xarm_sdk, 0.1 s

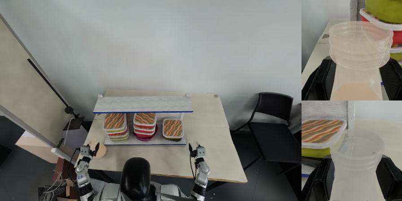R 295 -328 139, 98 14 -13, 14 -99 0, 47. L 285 336 154, 98 -13 -15, -13 -99 2, 50. Camera -78 -62 1016, 65 3 -76, 2 -100 -1
right.set_servo_cartesian([295.4, -328.4, 139.5, 179.4, -82.5, 8.8])
right.set_gripper_position(474)
left.set_servo_cartesian([285.3, 336.2, 154.0, 173.5, -81.2, -1.2])
left.set_gripper_position(510)

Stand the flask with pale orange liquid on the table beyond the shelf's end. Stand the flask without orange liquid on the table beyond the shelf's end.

right.set_servo_cartesian([320.0, -363.4, 133.0, 174.0, -81.3, 6.6])
right.set_gripper_position(341)
left.set_servo_cartesian([311.0, 370.0, 150.5, 179.6, -80.7, 0.0])
left.set_gripper_position(341)
